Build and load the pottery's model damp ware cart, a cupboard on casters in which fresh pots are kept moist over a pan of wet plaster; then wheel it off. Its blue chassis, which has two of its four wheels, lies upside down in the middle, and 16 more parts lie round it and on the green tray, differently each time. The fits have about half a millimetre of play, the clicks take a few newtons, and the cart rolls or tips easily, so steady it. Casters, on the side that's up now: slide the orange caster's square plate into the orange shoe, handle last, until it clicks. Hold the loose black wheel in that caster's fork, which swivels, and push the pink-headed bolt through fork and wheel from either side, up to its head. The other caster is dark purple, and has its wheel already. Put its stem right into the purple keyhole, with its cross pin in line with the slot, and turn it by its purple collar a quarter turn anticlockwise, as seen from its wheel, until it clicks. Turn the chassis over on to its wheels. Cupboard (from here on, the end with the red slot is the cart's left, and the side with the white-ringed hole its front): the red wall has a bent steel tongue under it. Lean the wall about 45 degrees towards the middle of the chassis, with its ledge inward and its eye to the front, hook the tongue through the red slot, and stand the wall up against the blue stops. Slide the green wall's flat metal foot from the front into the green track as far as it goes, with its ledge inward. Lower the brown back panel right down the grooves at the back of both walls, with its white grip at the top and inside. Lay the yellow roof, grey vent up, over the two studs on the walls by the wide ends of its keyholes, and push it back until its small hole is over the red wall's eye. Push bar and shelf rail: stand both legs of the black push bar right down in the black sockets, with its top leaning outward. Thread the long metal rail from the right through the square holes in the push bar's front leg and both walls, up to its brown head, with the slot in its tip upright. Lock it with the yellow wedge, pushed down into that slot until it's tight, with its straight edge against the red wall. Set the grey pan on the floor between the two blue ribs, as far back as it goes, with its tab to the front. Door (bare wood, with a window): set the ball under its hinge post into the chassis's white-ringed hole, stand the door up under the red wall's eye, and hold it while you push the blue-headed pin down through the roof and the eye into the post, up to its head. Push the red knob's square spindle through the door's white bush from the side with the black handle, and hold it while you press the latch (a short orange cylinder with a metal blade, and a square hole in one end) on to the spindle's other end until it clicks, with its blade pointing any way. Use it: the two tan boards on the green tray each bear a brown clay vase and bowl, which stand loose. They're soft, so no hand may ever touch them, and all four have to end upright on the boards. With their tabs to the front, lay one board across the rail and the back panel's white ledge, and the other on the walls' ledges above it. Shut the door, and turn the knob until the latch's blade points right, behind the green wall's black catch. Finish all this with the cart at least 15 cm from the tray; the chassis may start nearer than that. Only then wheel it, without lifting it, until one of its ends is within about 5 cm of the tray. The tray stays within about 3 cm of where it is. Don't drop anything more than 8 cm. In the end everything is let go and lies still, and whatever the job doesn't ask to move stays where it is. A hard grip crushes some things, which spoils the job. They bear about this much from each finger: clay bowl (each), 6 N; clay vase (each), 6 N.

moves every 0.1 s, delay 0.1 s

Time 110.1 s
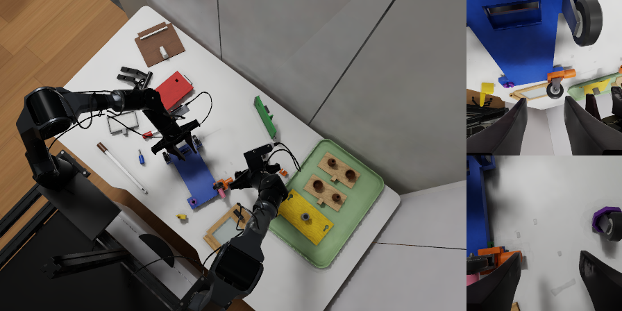C578 R508778298473589537591512539060 L465770309545572447585483550038

R533503524510507496500 L459509516495501507500
R530503521508506496500 L461511513495501507500
R524505519507505497500 L464511509495501505500
R519507516505504498500 L468510505495501504500
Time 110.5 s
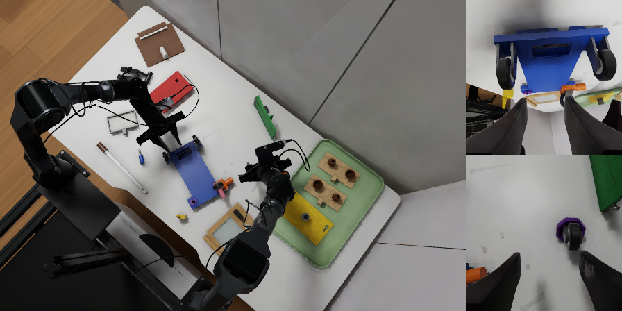C578 R518780306480586548594503533060 L450773316540573445585492552038

R514508514504504499500 L473509502495502503500
R511506511503503499500 L480506500496502502500
R508505509502502499500 L485508497496502502500
R505504508 L488509494496502502500
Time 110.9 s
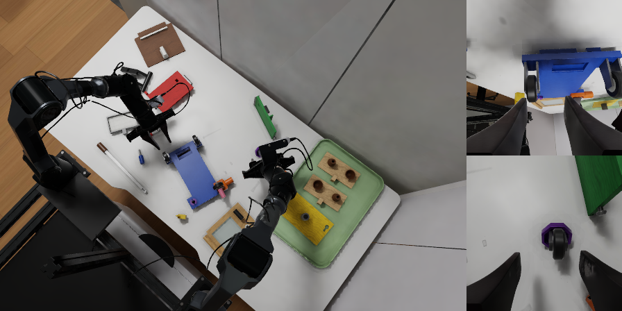C578 R522782309483585551595501530060 L443776319539572443585496552038

R504504508 L490510492496501502500
R504503507 L492511491496501502500
R503502506 L494509493496501502500
R502501506 L498508494497500501500
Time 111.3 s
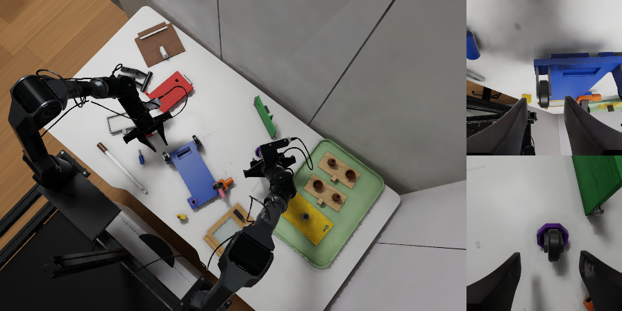C578 R523784310484585551596501529060 L440778317536572441586498551038

R502500505 L501508493
R502499505 L503509492
R502499505 L503508494
R502499505 L502506494
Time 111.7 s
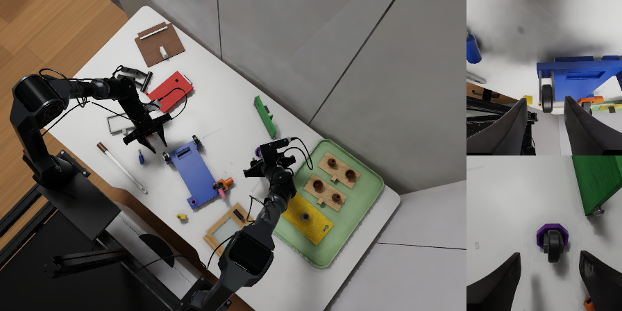C578 R522784310484585551596501529060 L439779316537572441586498551038

R502499505 L501504495
R502499505 L501503495
R502499505 L501503495
R502500504 L501503495
